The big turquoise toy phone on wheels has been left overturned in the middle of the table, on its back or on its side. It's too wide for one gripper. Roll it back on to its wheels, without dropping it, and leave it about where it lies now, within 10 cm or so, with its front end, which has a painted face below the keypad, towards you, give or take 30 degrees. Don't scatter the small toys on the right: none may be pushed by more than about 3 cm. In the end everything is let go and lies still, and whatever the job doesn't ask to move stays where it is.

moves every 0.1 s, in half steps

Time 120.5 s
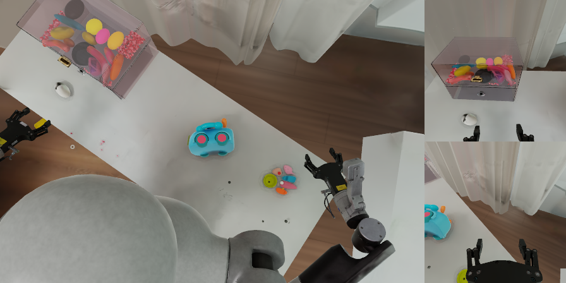C584 R577724264479556580597501525070e535699156 L365721293541558570586500449069e365684172

R497500503501500502500e502500499
R485500512503498507500e507498502
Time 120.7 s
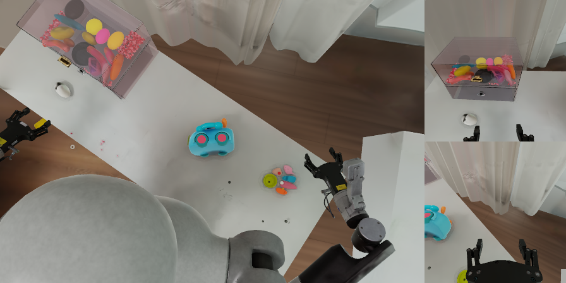C584 R576724265478555581597502525070e535699156 L365721293541558570586500449069e365684172

R468500523504494516500e516498503
R454500532504490522500e524496506
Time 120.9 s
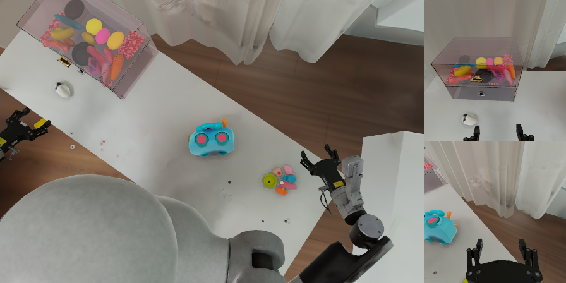C584 R572724267472551581596508528070e537699156 L365721293541558570586500449069e365684172

R442500539504488528500e531496508
R430502541503488535500e533494509
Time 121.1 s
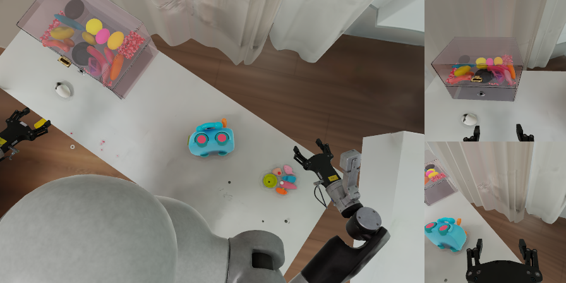C584 R565723271463546581593519532070e540698157 L365721293541558570586500449069e365684172

R421504541501488542500e538492509
R415506536498486546500e543490512
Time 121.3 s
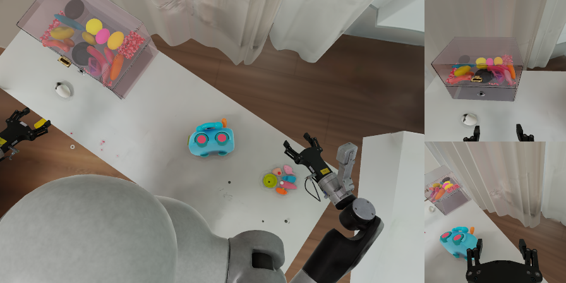C584 R557723276452538579587534536070e543697158 L365721293541558570586500449069e365684172

R413510529492486548500e546488515
R412514523487486550500e547486516
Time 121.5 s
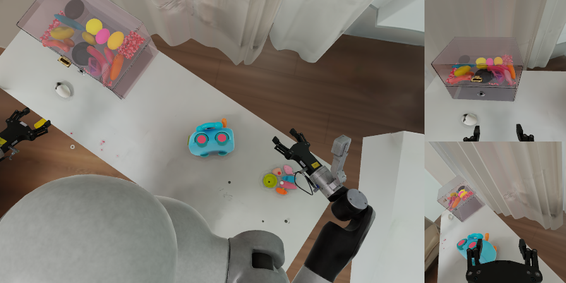C584 R547724279442531576577551538070e548696159 L365721293541558570586500449069e365684172

R415522513481486552500e550484519
R419528505474488550500e550482519
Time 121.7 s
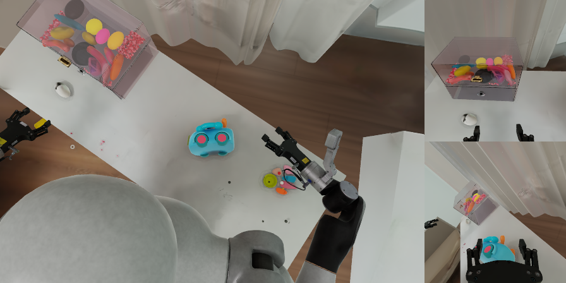C584 R539726280434524571564568537070e553694161 L365721293541558570586500449069e365684172

R425534494469490548500e548480520
R430538486466490547500e546478521
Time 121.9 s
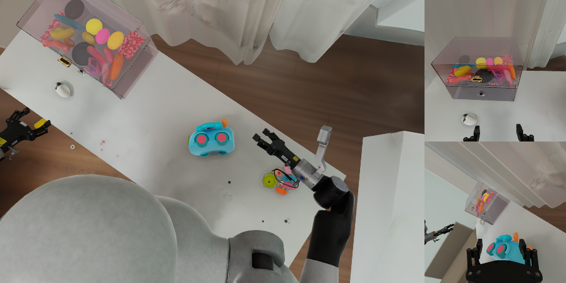C584 R531729279428518566548582531070e558692163 L365721293541558570586500449069e365684172

R438546478461490545500e545478523
R448548470459492539500e543478522
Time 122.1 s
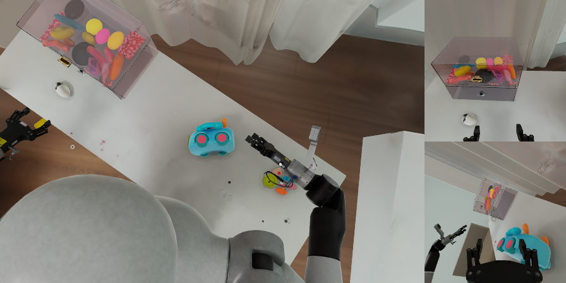C584 R525733277423515562533592519070e562690166 L365721293541558570586500449069e365684172

R457548467459494533500e538476520
R464550462458496529500e535476519
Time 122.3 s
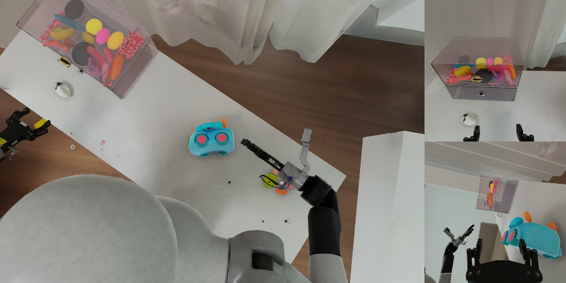C584 R521738273420514559521598505070e566687167 L365721293541558570586500449069e365684172

R472548461461496526500e531478520
R481544460465496520500e528480517
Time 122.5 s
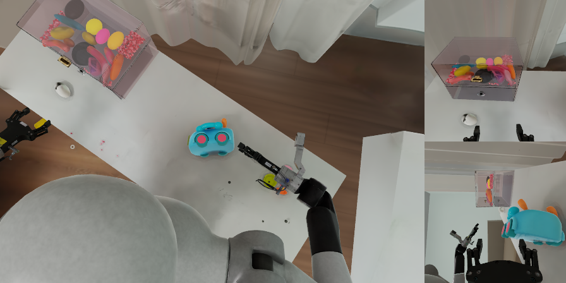C584 R518742269418514556511599491070e569685169 L365721293541558570586500449069e365684172

R489538466470498516500e523482515
R493532471475500512500e518486513
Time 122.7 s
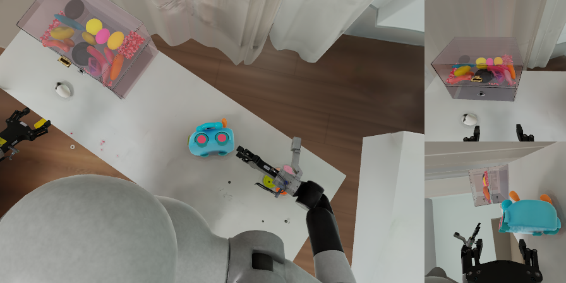C584 R517745266418515555506598481070e571683171 L365721293541558570586500449069e365684172

R496524478481500507500e512488510
R497514486489500504500e508494505
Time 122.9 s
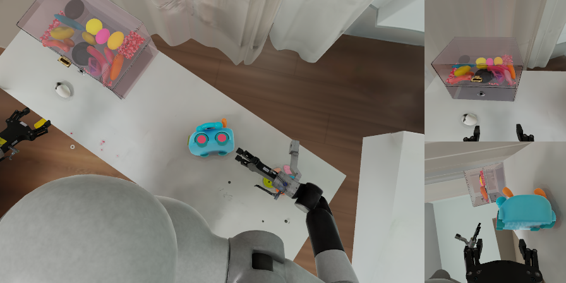C584 R517747265417516554503597476070e572682171 L365721293541558570586500449069e365684172

R499508492e503498503
R499504496
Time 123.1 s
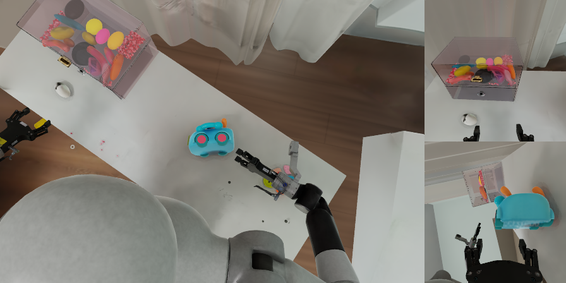C584 R517748264417517554503597475070e572682172 L365721293541558570586500449069e365684172

hold
hold
hold
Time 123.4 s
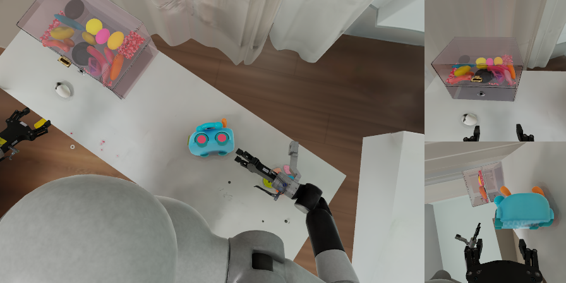C584 R517748264417517554503597474070e572682172 L365721293541558570586500449069e365684172

R491502504500498500470
R480504510500498500470
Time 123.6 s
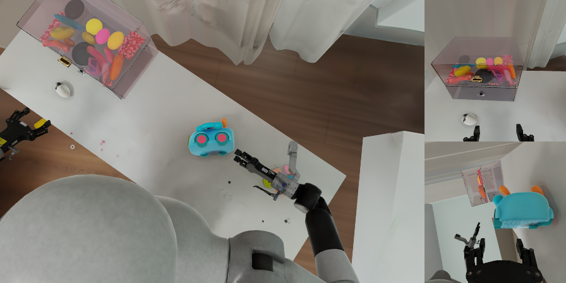C584 R515749264417517553503596474053e572683172 L365721293541558570586500449069e365684172

R480502514502500499480
R478498515503500501495
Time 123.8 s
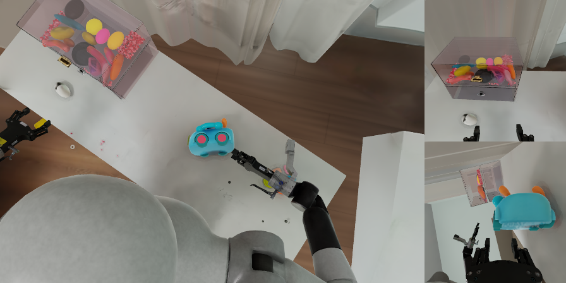C584 R513749265417517553504597474041e571684172 L365721293541558570586500449069e365684172

R476500516
R478498515
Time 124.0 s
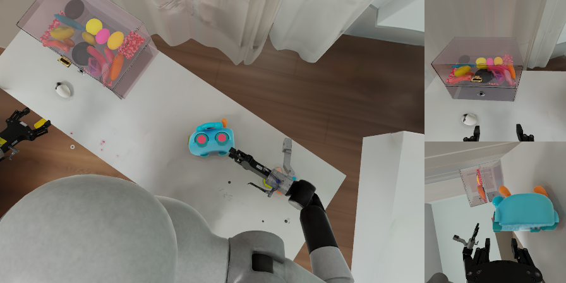C584 R511749266417517553504597474041e570686173 L365721293541558570586500449069e365684172

R480498514
R480500514
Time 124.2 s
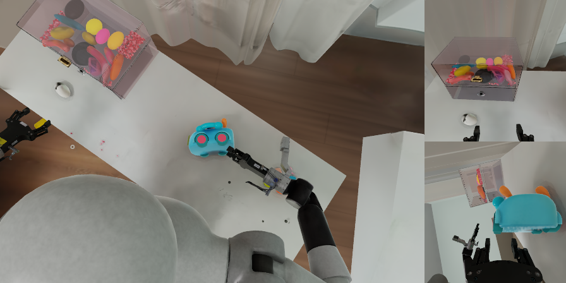C584 R509750268417517553504597474041e570687173 L365721293541558570586500449069e365684172

R480500514501498502500
R487498511
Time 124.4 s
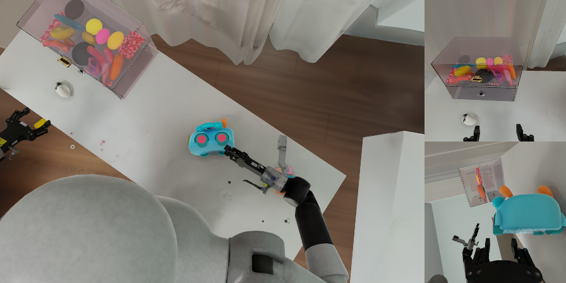C584 R507750269416517552503597474041e569688174 L365721293541558570586500449069e365684172

R490498512
R487500511
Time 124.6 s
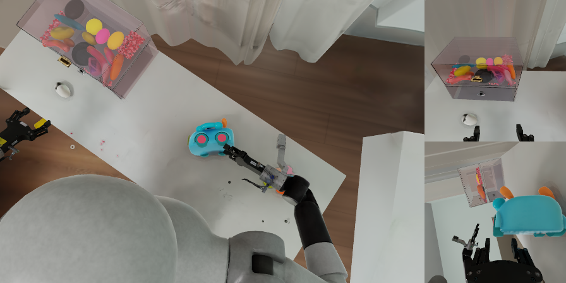C584 R507750269416517552503597474041e569689174 L365721293541558570586500449069e365684172

R485500510
R490498508
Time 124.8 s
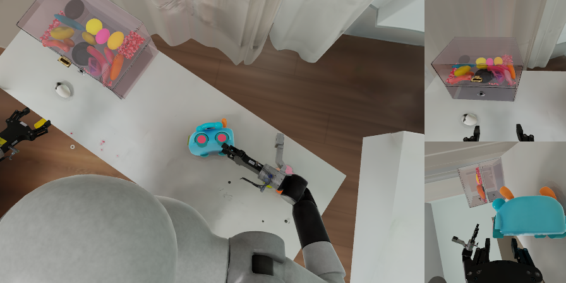C584 R505750270416517552503597474041e568690174 L365721293541558570586500449069e365684172

R492498507
R490498508
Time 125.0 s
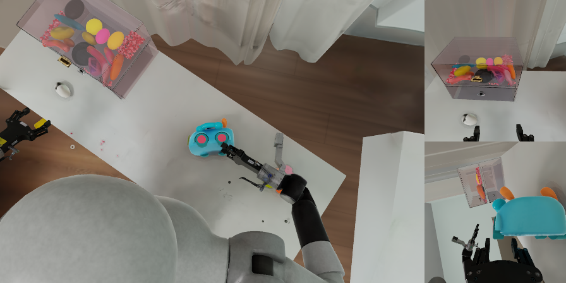C584 R505751271416517552503597474041e568691174 L365721293541558570586500449069e365684172

R490498508
R492498507
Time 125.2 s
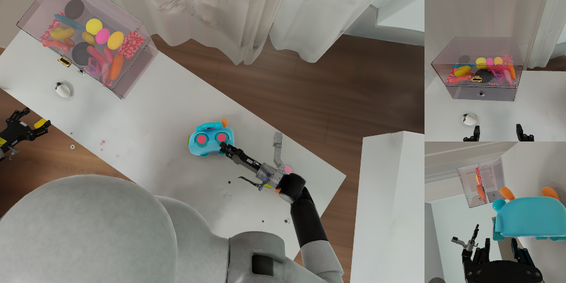C584 R504751271416517552503597474041e567691175 L365721293541558570586500449069e365684172

R494498507
R496498506502500499460
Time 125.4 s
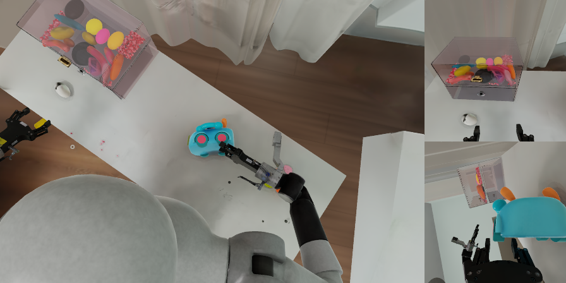C584 R503751271416517552503597474035e567692175 L365721293541558570586500449069e365684172

R497498503502500499460
R499498503500500500472
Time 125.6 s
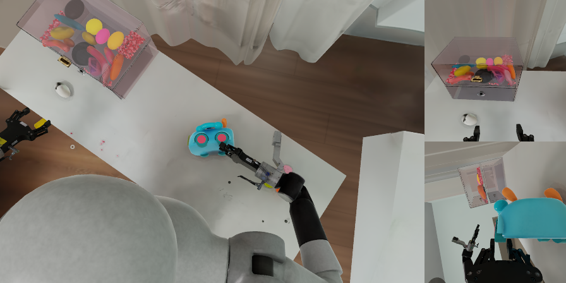C584 R503750272416516552503597475023e567692175 L365721293541558570586500449069e365684172

R500502500500500500478
R500502500500500500478
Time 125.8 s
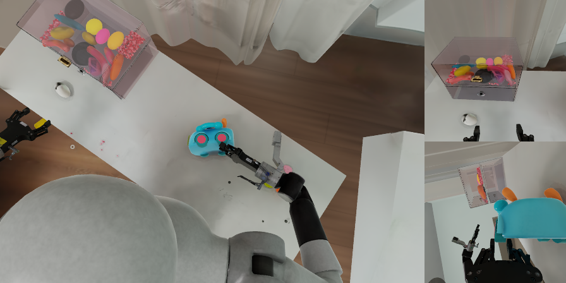C584 R503750272416516552503597475023e567692175 L365721293541558570586500449069e365684172

R500502500500500500478
R500494500
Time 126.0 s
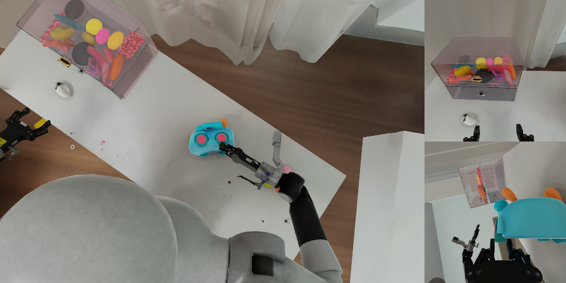C584 R503750272416516552503597475023e567692175 L365721293541558570586500449069e365684172

R500488500
R500478500
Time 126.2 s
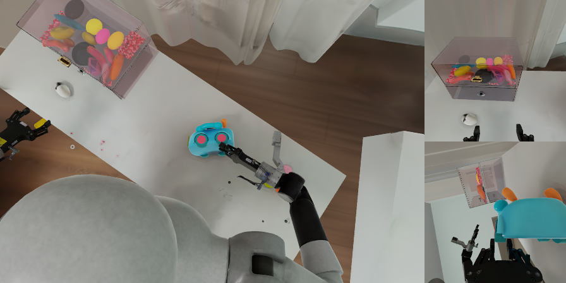C584 R503750271416517552504596474023e567691174 L365721293541558570586500449069e365684172

R501468502
R501472502
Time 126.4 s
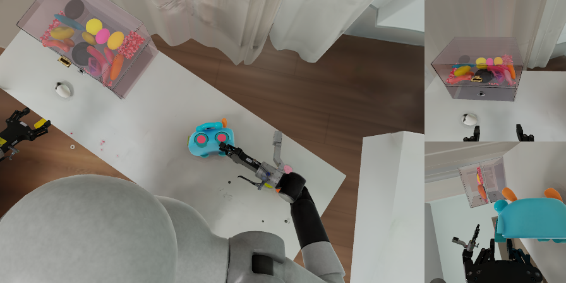C584 R503747271416517552504596474023e568690174 L365721293541558570586500449069e365684172

R501484502
R499490503
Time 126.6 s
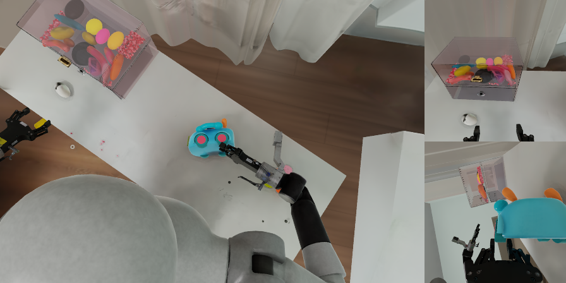C584 R503747271416518552504596474023e568689174 L365721293541558570586500449069e365684172

R500490504
R500488504
R500488504
R500490504
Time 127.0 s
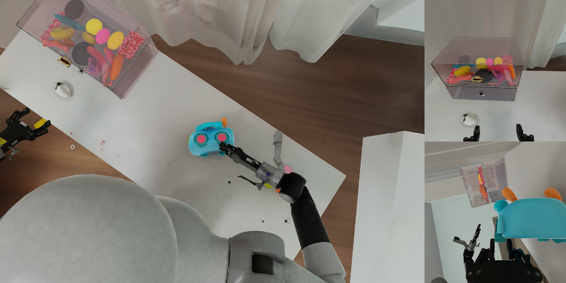C584 R503746272416517552504597474023e568689174 L365721293541558570586500449069e365684172

R500496500
hold
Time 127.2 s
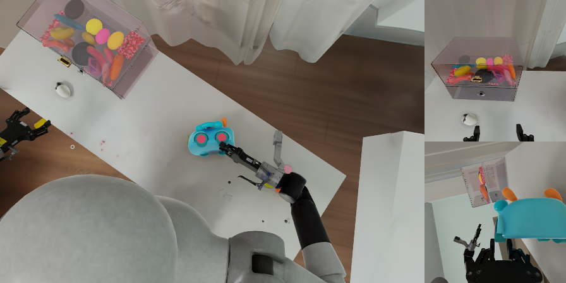C584 R503746272416516552503597475023e568689174 L365721293541558570586500449069e365684172

hold
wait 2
R499498498500510500490
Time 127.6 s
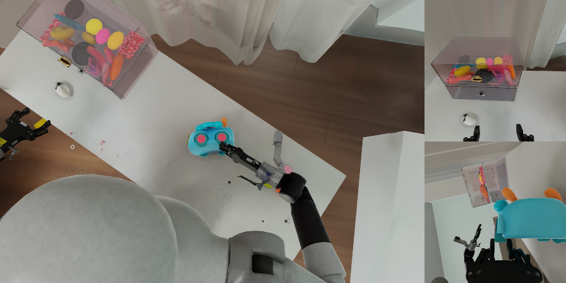C584 R503746272417516553503597475023e568689173 L365721293541558570586500449069e365684172

R496496495500518500490
R491500488498528501490
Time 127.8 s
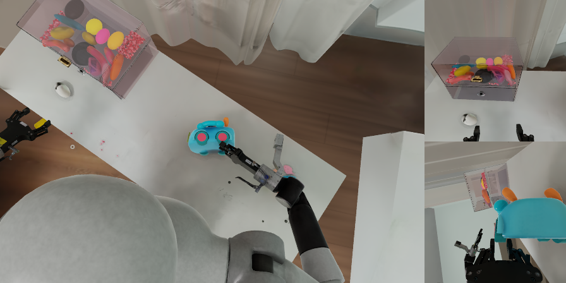C584 R503745272422516560501597476023e566688169 L365721293541558570586500449069e365684172

R491502486498534501490
R487504483496536501490
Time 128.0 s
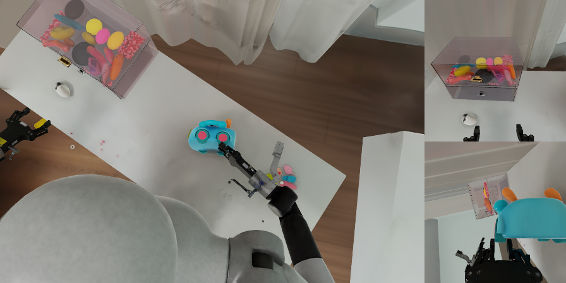C584 R503745271430516570498597475023e562687163 L365721293541558570586500449069e365684172

R487504483496536501490
R486502486498538501490
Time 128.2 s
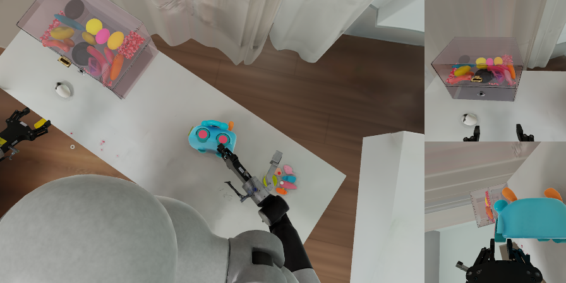C584 R502745270440517579495597476023e556686157 L365721293541558570586500449069e365684172

R484504487498538501490
R482504487497536503490
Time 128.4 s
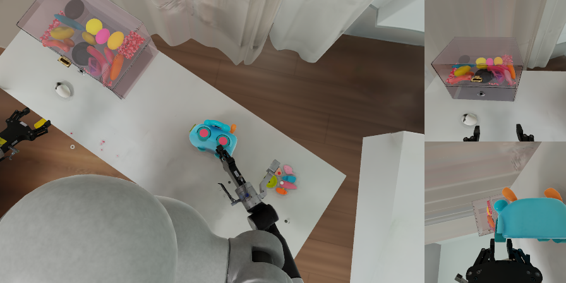C584 R501746269452517586492597476023e549686152 L365721293541558570586500449069e365684172

R483506489497536503490
R485508493499532503490
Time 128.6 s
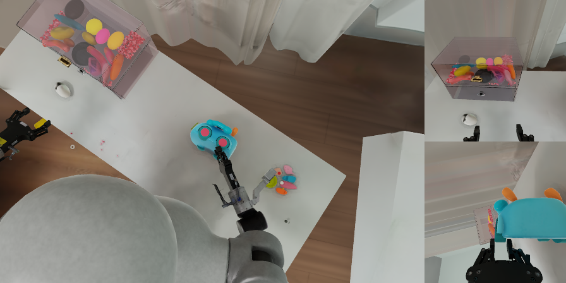C584 R500746269463517591489597477023e542686148 L365721293541558570586500449069e365684172

R483508494499528503490
R488512496499520503490
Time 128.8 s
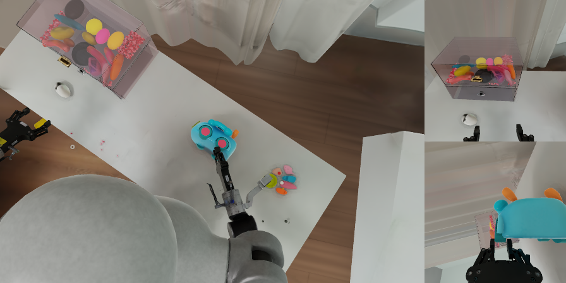C584 R499747268472517594486597478023e536687146 L365721293541558570586500449069e365684172

R490516495499512503490
R495516498
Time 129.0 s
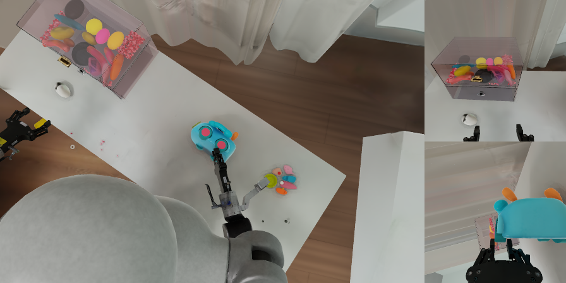C584 R498749268475518595485596478023e534687146 L365721293541558570586500449069e365684172

R494512502
R494508502
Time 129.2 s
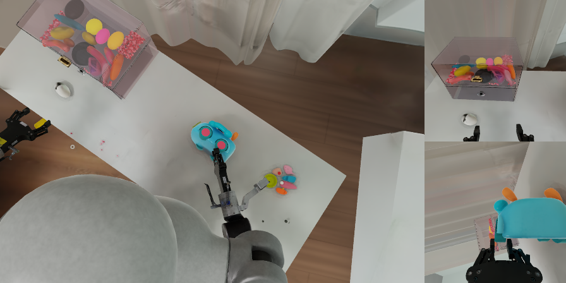C584 R498750268476518595485596478023e533688146 L365721293541558570586500449069e365684172

R494506502
R496506500500500500519
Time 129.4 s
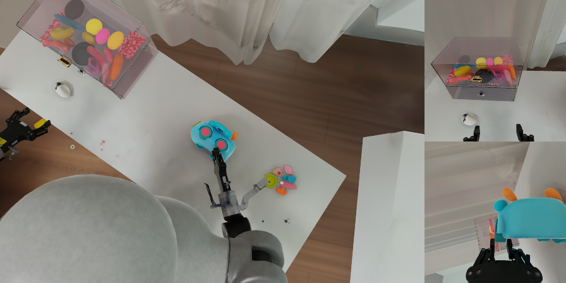C584 R498750268476517595485597479024e533688146 L365721293541558570586500449069e365684172

R496506500500500500519
R496506500498500501515
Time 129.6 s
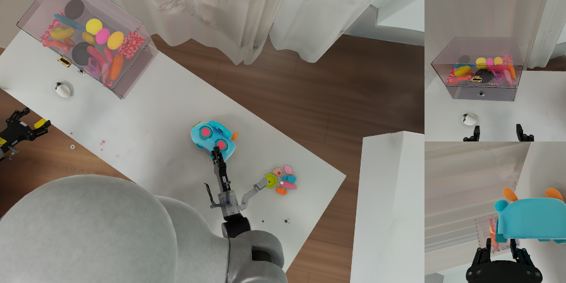C584 R498750268476516596485597479038e533688146 L365721293541558570586500449069e365684172

R497506499
R497506497
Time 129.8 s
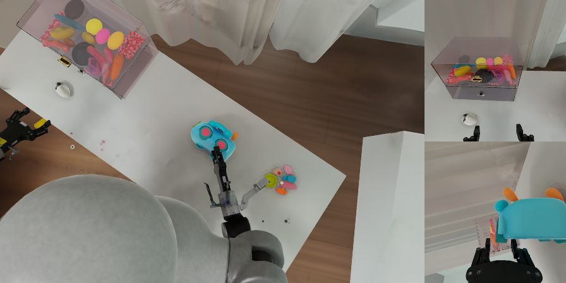C584 R498750268476517596484597479040e533688146 L365721293541558570586500449069e365684172

R497506497
R497506497
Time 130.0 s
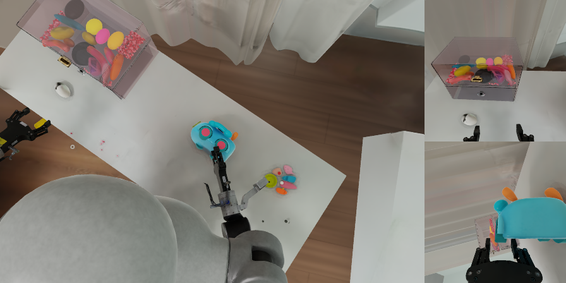C584 R498750268476517596484597479040e533688146 L365721293541558570586500449069e365684172

R499502487
R504498477
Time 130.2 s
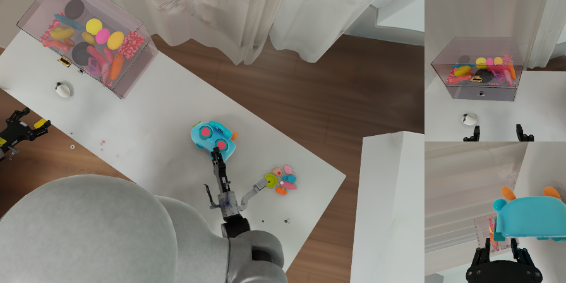C584 R498750267476517595484596479040e533688146 L365721293541558570586500449069e365684172

R507496474
R508498476
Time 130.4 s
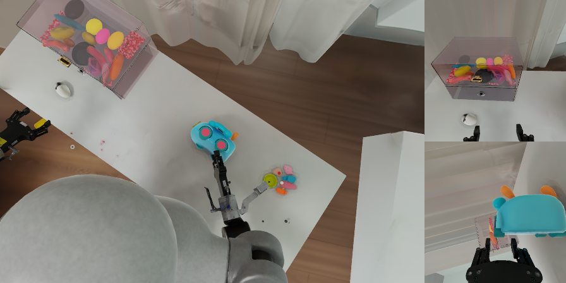C584 R499750264476517595484596479040e533686145 L365721293541558570586500449069e365684172

R507498480
R508496482
